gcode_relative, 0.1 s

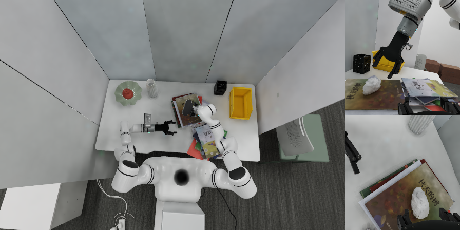R 439 -71 137, 35 16 -92, 92 -27 30, 62. L 303 47 132, 13 -97 -22, -97 -17 16, 62. Camera 16 49 1310, 30 1 -95, 6 -100 0

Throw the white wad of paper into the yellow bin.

T1 G91 G1 X-0.6 Y1.0 Z-0.5 A-0.4 B0.0 C-0.4 S62.0
